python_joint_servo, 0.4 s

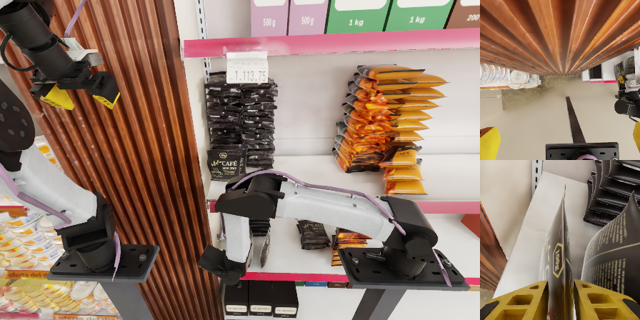R joints 76 176 86 22 52 47, 227 55 112, 82 3 -57, 18 -96 21, 18. L joints 22 63 90 -92 10 20, 187 355 686, 45 0 -90, 0 -100 0, 94. Camera -271 -15 801, 86 6 -50, 5 -100 -4
right.servo_j([1.321, 3.070, 1.501, 0.392, 0.908, 0.826])
right.gripper.move(0.018)
left.servo_j([0.384, 1.094, 1.562, -1.605, 0.169, 0.344])
left.gripper.move(0.094)

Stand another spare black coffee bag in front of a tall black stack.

right.servo_j([1.578, 2.663, 1.179, 0.147, 0.771, 0.904])
right.gripper.move(0.000)
